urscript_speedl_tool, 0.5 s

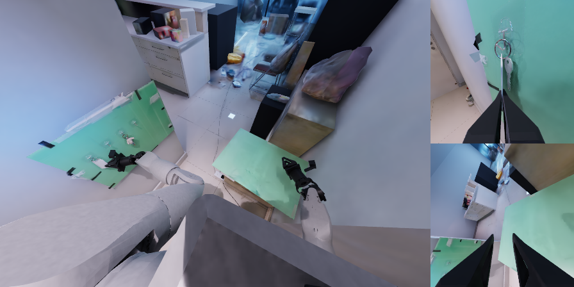R 399 639 290, -10 36 93, 54 80 -25, 34. L -667 694 284, -97 0 -25, -25 12 96, 2. Base. Head 25 57. Camera 933, 0 84 54, 100 0 0

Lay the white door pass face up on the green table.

speedl(in_tool([0.000, 0.000, 0.000, 0.00, 0.00, 0.00]), a=5) # right
rq_move(155) # right
speedl(in_tool([0.002, 0.003, -0.027, -0.02, -0.01, 0.01]), a=5) # left
rq_move(255) # left
set_base([0.000, 0.000, 0.000])
set_head([0.00, 0.00])
